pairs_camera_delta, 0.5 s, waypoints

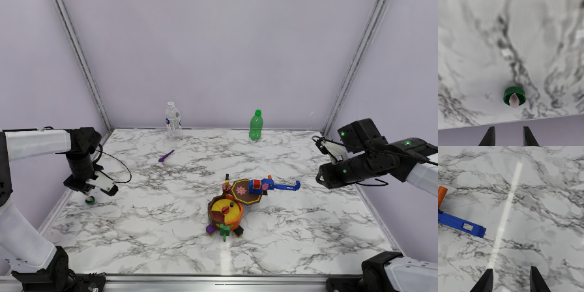R 314 97 628, -15 32 94, 96 -17 21, 29. L -454 152 731, -25 69 68, -23 63 -74, 27. Camera 659, 1 -77 -64

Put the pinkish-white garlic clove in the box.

R: position x=+0 y=+0 z=+0 rotation rx=-0.1 ry=+0.1 rz=+0.0 grip=+1 | L: position x=-6 y=+4 z=-3 rotation rx=-1.1 ry=-1.1 rz=+0.0
